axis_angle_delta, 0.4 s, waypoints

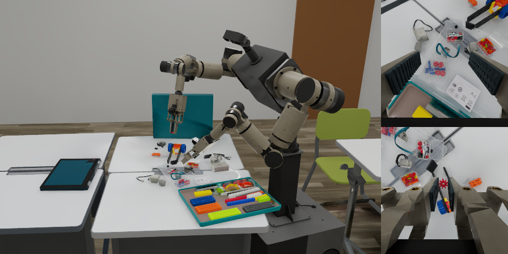R 475 -78 168, 22 17 -96, 60 -80 -1, 14. L 487 186 125, 35 -59 -73, -86 -51 0, 67. Camera 993 1618 833, -32 -88 -34, -94 34 0

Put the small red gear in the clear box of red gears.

right position: -0.4 2.0 1.3; rotation: 0.58 -0.78 0.24 1.5; gripper: 1.1
left position: 0.0 0.0 0.0; rotation: 0.78 -0.14 0.62 0.1; gripper: 6.6
